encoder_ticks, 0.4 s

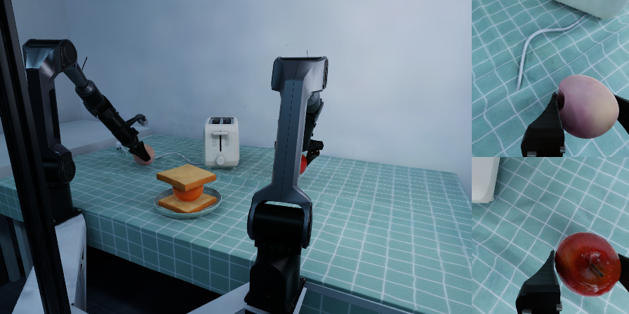R joints 8 118 -88 20 37 -35, 491 -173 73, 41 24 -88, 50 -87 -1, 72. L joints 25 97 -50 -52 41 96, 351 330 63, 47 -33 -82, -57 -82 0, 73. Camera -426 -435 371, 85 44 -29, 46 -89 0
2139,3396,1052,2272,2472,1645,72,2329,3152,1484,1451,2514,3138,73

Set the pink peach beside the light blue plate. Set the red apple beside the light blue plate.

2155,3276,1221,2348,2439,1517,65,2277,3045,1597,1446,2508,3153,66
